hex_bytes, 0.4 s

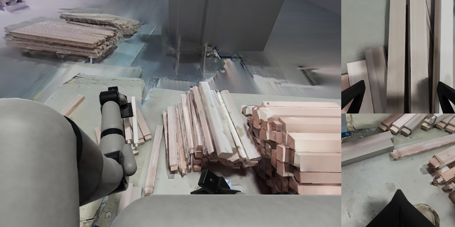R 76 534 181, -74 58 34, 41 -1 91, 0. L -244 588 567, -14 84 53, 97 1 25, 88. Base. Camera 681, 0 71 70, 100 -1 0

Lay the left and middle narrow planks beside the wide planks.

800800800800800800FFF80080080080080080002C8D37E1800
